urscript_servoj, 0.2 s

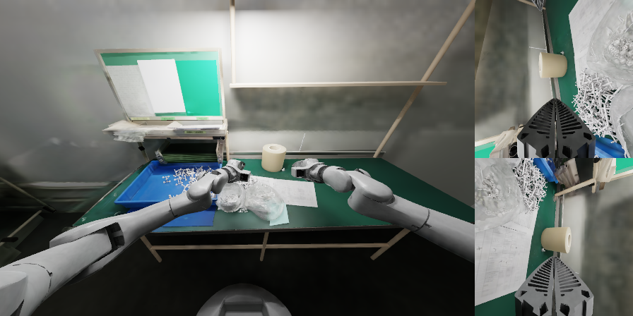R joints -47 -70 -20 -130 -27 -40 28, 653 -295 213, 88 6 -47, 47 3 88, 0. L joints 15 40 62 -113 43 37 -26, 698 -9 192, 85 -38 -37, -34 15 -93, 0. Base. Camera 53 25 652, 84 0 -54, -1 -100 -1
servoj([-0.8189, -1.2188, -0.3571, -2.2653, -0.4638, -0.6955, 0.4954]) # right
rq_move(255) # right
servoj([0.2570, 0.7014, 1.0813, -1.9679, 0.7516, 0.6409, -0.4560]) # left
rq_move(255) # left
set_base([0.000, 0.000, 0.0000])

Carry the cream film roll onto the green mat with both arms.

set_base([0.010, -0.002, -0.0015])
